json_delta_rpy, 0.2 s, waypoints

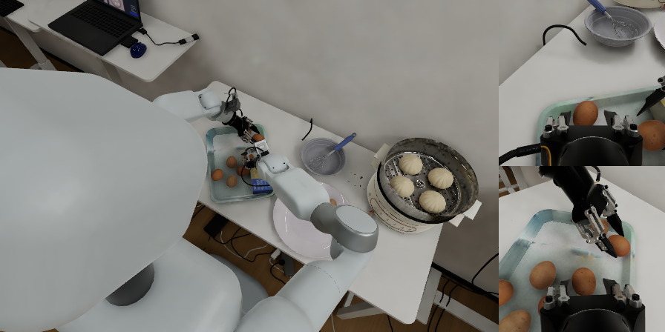R 575 141 33, 38 52 -77, 81 -58 0, 57. L 679 170 31, 32 -56 -76, -87 -49 0, 59. Camera 31 -186 1071, 42 26 -87, 53 -85 0

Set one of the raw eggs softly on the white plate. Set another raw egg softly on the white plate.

{"right": {"position": {"x": -0.7, "y": 6.4, "z": -9.4}, "rotation": {"roll": -0.3, "pitch": 0.2, "yaw": 0.4}}, "left": {"position": {"x": 3.3, "y": 0.9, "z": -6.3}, "rotation": {"roll": 0.2, "pitch": 0.0, "yaw": 0.5}, "grip": 0.67}}
